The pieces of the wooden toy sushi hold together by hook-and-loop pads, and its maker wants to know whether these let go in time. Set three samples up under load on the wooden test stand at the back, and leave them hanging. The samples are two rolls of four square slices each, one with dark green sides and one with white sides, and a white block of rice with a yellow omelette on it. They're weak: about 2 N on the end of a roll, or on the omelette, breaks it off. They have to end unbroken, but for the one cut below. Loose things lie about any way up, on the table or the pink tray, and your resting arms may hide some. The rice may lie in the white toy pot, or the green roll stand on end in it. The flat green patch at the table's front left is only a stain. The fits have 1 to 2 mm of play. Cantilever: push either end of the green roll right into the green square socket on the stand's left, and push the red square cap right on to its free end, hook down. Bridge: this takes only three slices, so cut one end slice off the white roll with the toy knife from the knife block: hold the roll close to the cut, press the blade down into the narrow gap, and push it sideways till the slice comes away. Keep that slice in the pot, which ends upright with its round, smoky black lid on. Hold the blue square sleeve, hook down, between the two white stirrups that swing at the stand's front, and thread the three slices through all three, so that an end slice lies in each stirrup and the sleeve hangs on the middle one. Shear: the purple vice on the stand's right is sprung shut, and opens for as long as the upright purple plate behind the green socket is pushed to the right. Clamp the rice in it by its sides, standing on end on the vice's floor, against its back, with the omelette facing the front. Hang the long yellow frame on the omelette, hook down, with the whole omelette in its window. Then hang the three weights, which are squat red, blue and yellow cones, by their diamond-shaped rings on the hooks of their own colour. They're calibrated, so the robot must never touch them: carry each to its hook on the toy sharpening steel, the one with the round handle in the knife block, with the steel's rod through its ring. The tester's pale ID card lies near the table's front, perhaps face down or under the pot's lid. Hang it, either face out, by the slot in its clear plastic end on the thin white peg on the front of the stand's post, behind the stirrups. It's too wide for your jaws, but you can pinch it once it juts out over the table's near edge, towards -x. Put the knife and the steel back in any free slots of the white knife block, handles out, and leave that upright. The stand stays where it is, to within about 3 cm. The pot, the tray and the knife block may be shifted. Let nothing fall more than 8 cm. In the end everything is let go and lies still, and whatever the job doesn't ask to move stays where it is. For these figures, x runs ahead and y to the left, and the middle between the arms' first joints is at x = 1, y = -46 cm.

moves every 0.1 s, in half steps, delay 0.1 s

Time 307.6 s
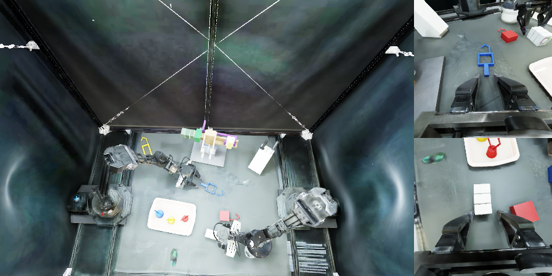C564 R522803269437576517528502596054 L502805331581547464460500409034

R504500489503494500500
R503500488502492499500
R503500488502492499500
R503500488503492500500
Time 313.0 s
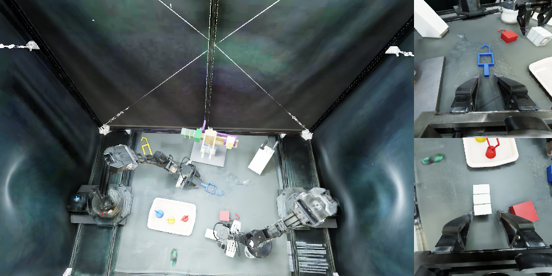C564 R522803269437576517529502596054 L502805331581546464460500409034

R505500486503492500500
R503500485503492500500
R503500485503492500500
R503500488501494502500
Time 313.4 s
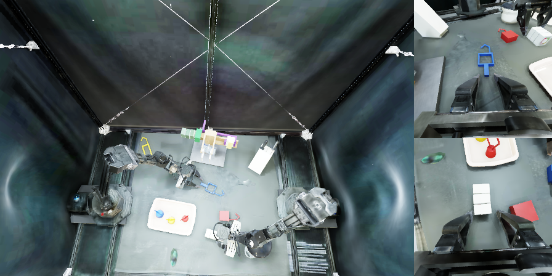C564 R522803269438576517529502596054 L502805331581546464460500409034

R503500488501494502500
R503500488503492500500
R505502486502492499500
R505502486502492499500
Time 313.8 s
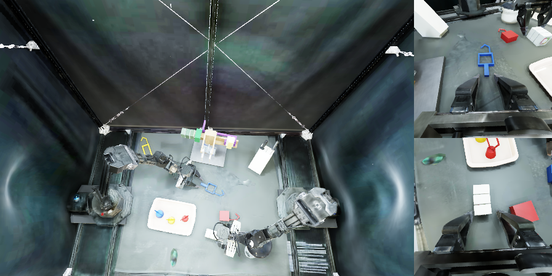C564 R522802269437576517529502596054 L502805331581546464460500409034

R505500486502492499500
R503500488503492500500
R505500486503492500500
R503500485503492500500
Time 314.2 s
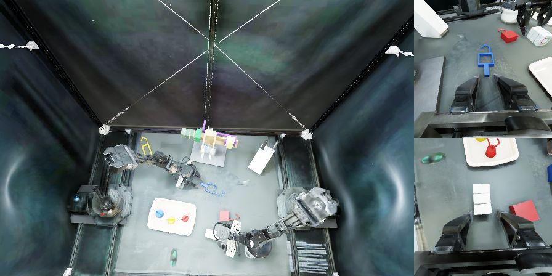C564 R522803269438576517529502596054 L502805331581546464460500409034

R505502486503492500500
R503500488503494500500
R503500488503494500500
R505500486502492499500
R503500485502492499500
R502502486503492500500
R501498484501492502500
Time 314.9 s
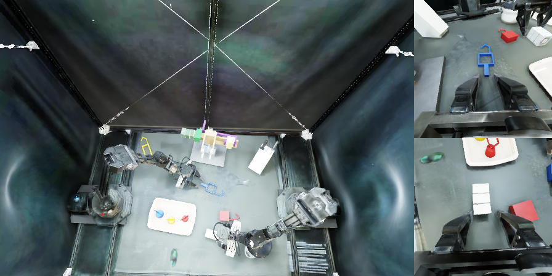C564 R522803269438576517529502596054 L502805331581546464460500409034

R502498486501492502500
R502500486501494502500
R503500485501492502500
R505500486502492499500
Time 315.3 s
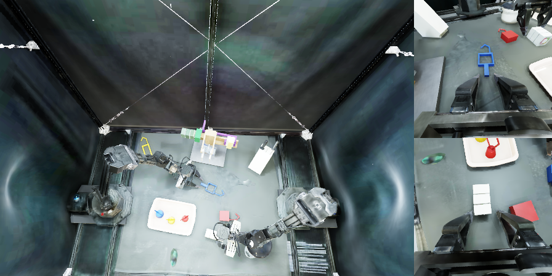C564 R522803269437576517529502596054 L502805331581546464460500409034

R505502486502492499500
R505500486502492499500
R503500485503492500500
R503500485503492500500
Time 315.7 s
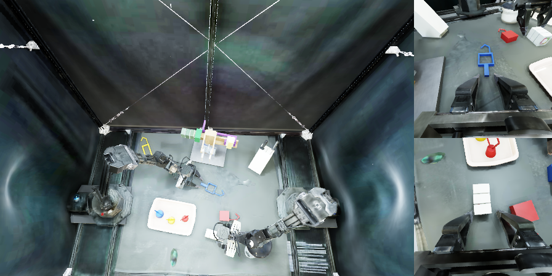C564 R522803269438576517529502596054 L502805331581546464460500409034

R502500486501496502500
R502500486500498500500
R502500486
R502500486
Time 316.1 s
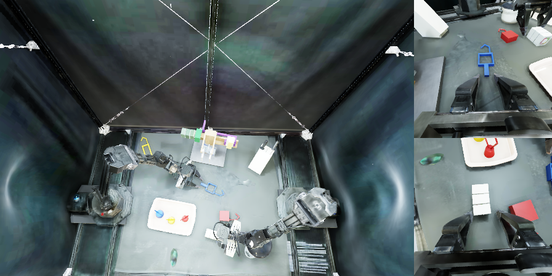C564 R522803269438576518531503595054 L502805331581546464460500409034

R502500486503492500500
R502500486503492500500
R502500486503492500500
R502500486503492500500
R502500486503492500500
R502500486503492500500
R502500486503492500500
R502500483503492500500
R502500486503494500500
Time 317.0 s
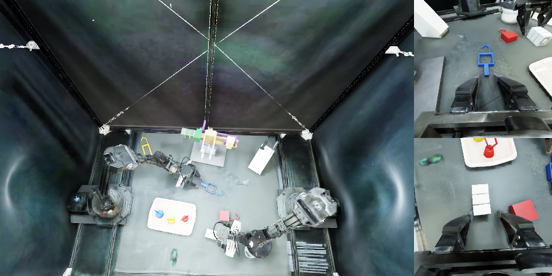C564 R522803269438576518531502595054 L502805332581546464460500409034

R503500490
R501500492
R501500494
R502502493
R501500492
R502500493
R502500493
R502500493
R502500493
R502500493
R501500494
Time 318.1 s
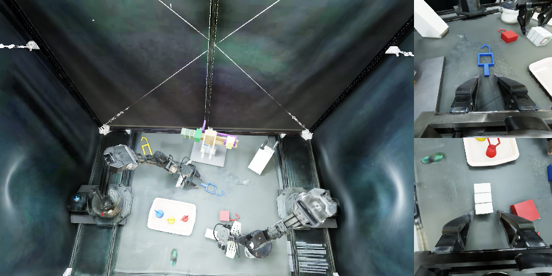C564 R522803268438576518529502596054 L502805332581546464460500409034

hold
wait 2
R500500500500498500494 L500500500500500500494
R500500500499498498494 L500500500500500500494
R502500499499500498487 L500500500500500500487
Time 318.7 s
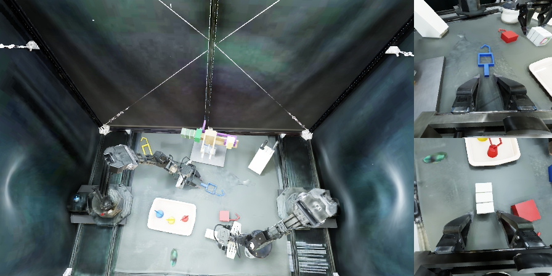C564 R522803267437576517528502596050 L502805332581546464460500409030

R501500502500502500487 L500500500500500500487
R498498501498502501487 L500500500500500500487
R498498501498500501487 L500500500500500500489
R500500500498500501487 L500500500500500500491
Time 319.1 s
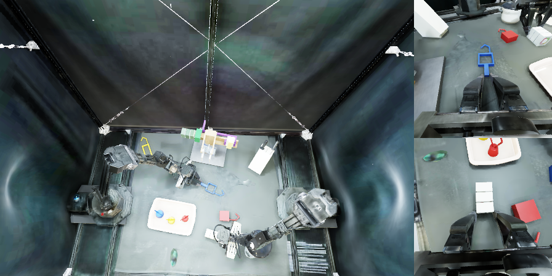C564 R522803267438576517528501596036 L502805332581546464460500409013

R500500503500502500487 L499500498500500500493
R502500503500502500494 L500500500501500502495
R502500503500502500494 L500500500500500500495
R500500503500500500494 L499480498500500500504
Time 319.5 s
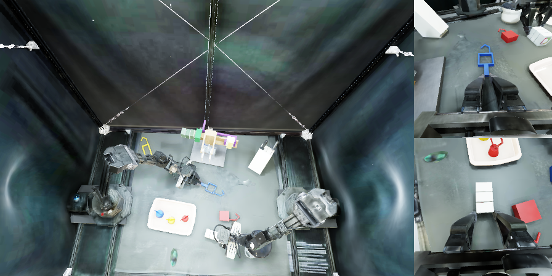C564 R522803267437576517528502596035 L502805332581547464460501409011

R500500503500500500504 L499460498
L496446498509508498500
L490446497516514495500
L485452497524520492500
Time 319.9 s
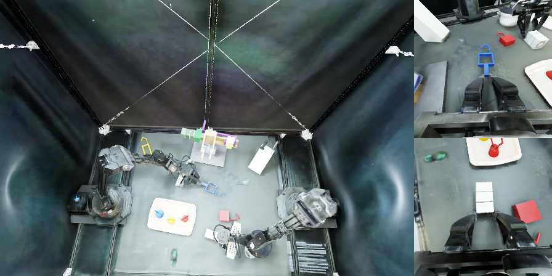C564 R522803267437576517528502596035 L502799331580547463457503410011

L483456498527524489500
L478460501530526490500
L478462501531528488500
L481460502533528487500
